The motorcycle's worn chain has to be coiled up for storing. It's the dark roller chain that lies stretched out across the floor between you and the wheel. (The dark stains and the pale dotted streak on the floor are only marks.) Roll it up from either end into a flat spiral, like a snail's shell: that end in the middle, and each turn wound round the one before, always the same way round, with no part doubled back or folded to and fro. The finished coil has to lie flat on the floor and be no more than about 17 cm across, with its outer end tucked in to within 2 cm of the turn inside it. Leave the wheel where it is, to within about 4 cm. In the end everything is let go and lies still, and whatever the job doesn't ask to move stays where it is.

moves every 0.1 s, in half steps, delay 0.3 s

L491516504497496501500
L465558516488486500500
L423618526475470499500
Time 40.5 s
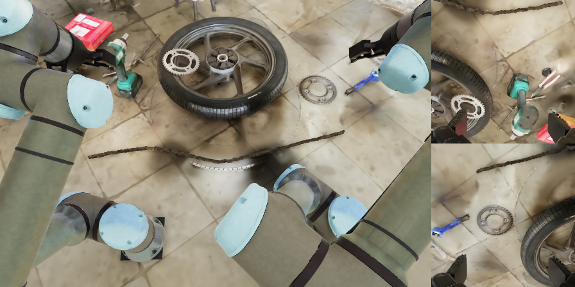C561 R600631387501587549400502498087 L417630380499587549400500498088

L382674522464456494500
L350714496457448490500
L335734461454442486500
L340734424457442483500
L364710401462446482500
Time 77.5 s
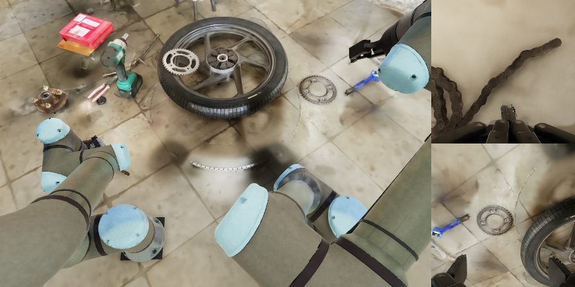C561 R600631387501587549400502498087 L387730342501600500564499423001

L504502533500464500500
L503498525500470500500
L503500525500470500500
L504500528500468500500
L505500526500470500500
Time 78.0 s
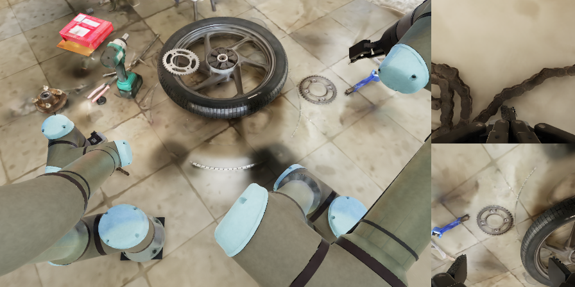C561 R600631387501587549400502498087 L387732348501600500580499440001

L508500526500470500500
L509500527500468500500
L509500524500470500500
L508500526500470500500
L508500529500466500500
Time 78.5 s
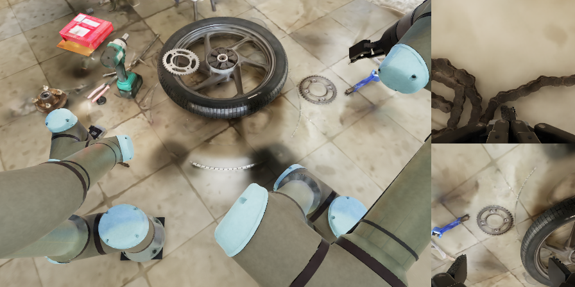C561 R600631387501587549400502498087 L388732354501600500592499461001

L509500527500470500500
L508498526500470500500
L505500526500468500500
L503500525500468500500
L503500525500470500500
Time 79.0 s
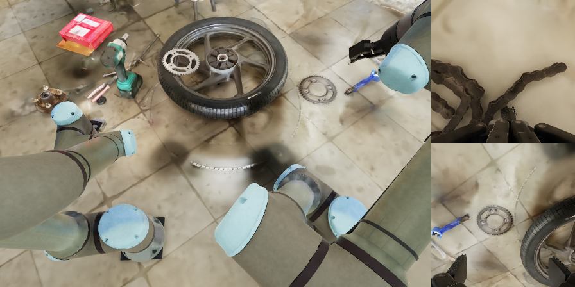C561 R600631387501587549400502498087 L390732359501600500598499483001

L504498528500468500500
L505500526500470500500
L503500525500470500500
L501500529500468500500
L501500529500470500500
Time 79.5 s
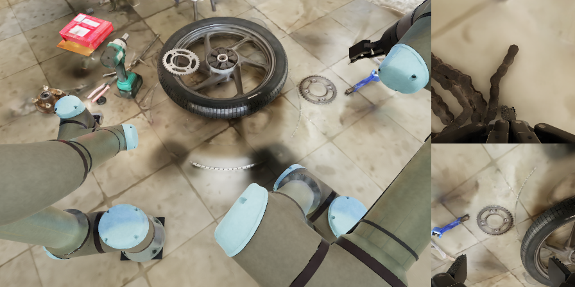C561 R600631387501587549400502498087 L391732365501600500600499507001

L501500526500470500500
L498500527500468500500
L498500527500470500500
L493500526500470500500
L490500524500470500500
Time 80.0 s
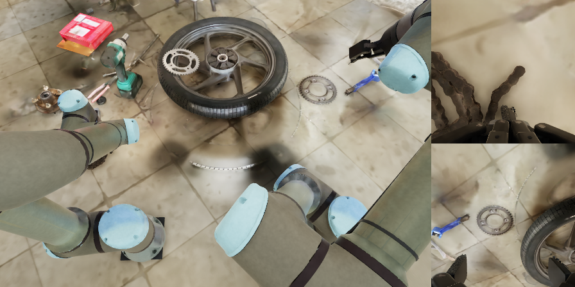C561 R600631387501587549400502498087 L391732370501600501595499530001

L487500525500468500500
L487500518500472500500
L485500514500476500500
L483500513500476500500
L484502511500478500500
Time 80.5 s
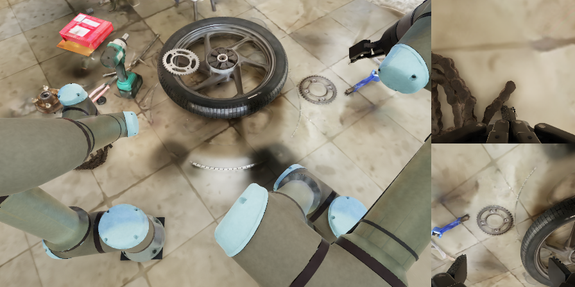C561 R600631387501587549400502498087 L389732376500600501584499554001

L490500508500486500500
L490500505500488500500
L490500505500488500500
L488500504498484499500
L488500504498486499500
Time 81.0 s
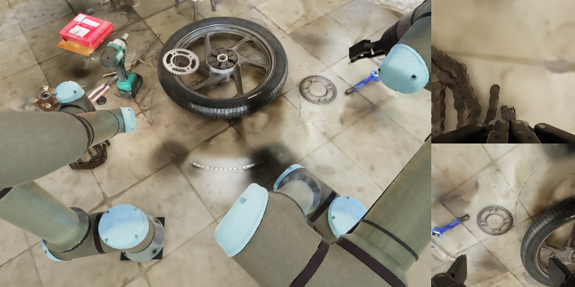C561 R600631387501587549400502498087 L386732379500600501576499565001

L490500505500488500500
L491502504500490500500
L492500505500490500500
L492500502500492500500
L495500501500492500500
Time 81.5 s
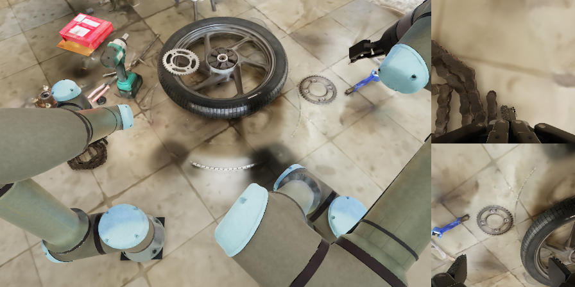C561 R600631387501587549400502498087 L383732379500600501569499572001

L495500501500492500500
L495500501500490500500
L495500501500492500500
L495500501500492500500
L495500501500492500500
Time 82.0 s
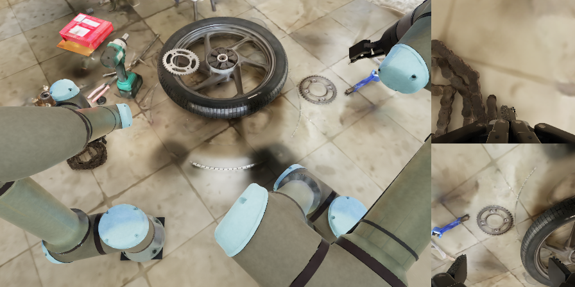C561 R600631387501587549400502498087 L382732380500600501564499577001

L495500501500492500500
L495502501500492500500
L493502503500492500500
L493500503500492500500
L495500501500492500500
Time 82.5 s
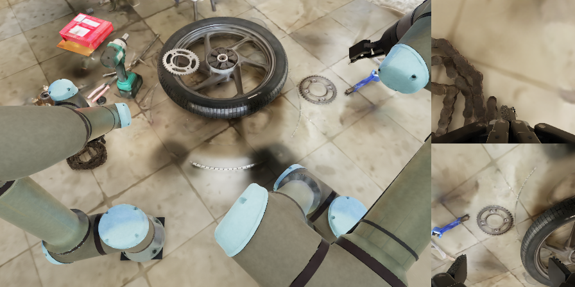C561 R600631387501587549400502498087 L381732380500600501559499580001

L495500501498492499500
hold
hold
hold
hold
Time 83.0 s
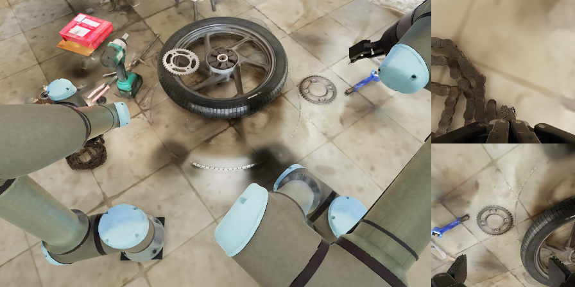C561 R600631387501587549400502498087 L379732381500600501554499584001

L503492502
L505484503
L504462505
L504448505
L494426482502500501540
L487414459502500501540
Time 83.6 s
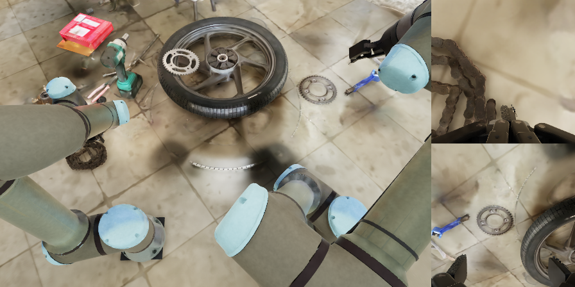C561 R600631387501587549400502498087 L380730381501600500554500584001

L479404443502500501540
L480406441500500500540
L480406444500500500540
L480406444500500500540
L480406444502500501536
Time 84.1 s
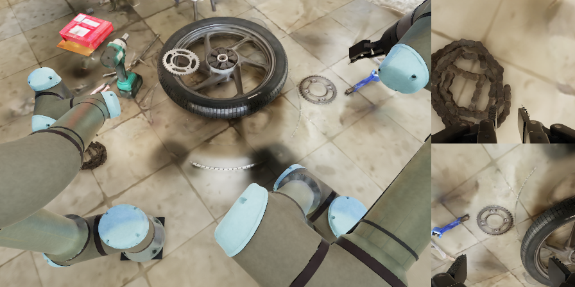C561 R600631387501587549400502498087 L377711372500600501554499584039

L480406441502500501523
L488440462502502501510
L493472484
hold
hold
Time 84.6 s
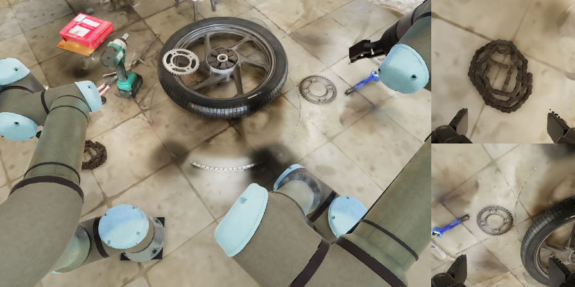C561 R600631387501587549400502498087 L373691360500600501554499584088

hold
hold
hold
hold
hold
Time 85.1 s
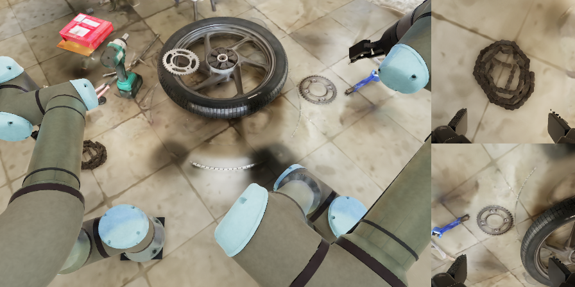C561 R600631387501587549400502498087 L373691360500600501554499584088

hold
hold
hold
hold
hold
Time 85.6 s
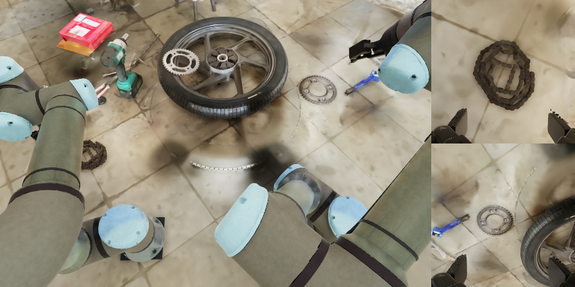C561 R600631387501587549400502498087 L373691360500600501554499584088

hold
hold
hold
hold
hold
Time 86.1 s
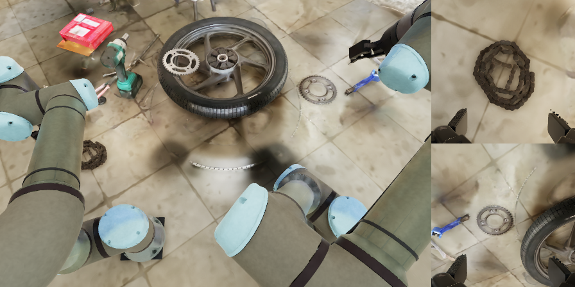C561 R600631387501587549400502498087 L373691360500600501554499584088

done
